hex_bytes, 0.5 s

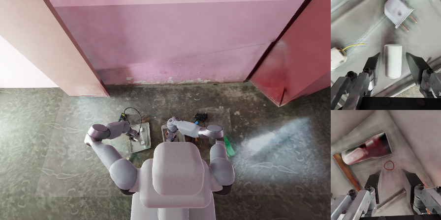R 22 1515 389, -6 98 -16, -95 0 33, 32. L -298 1521 403, 18 98 -8, -40 0 -92, 41. Camera 1550, -2 91 42, 100 2 0

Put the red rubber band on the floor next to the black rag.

7F78048E7800800800B0C94B75B35488386075C943
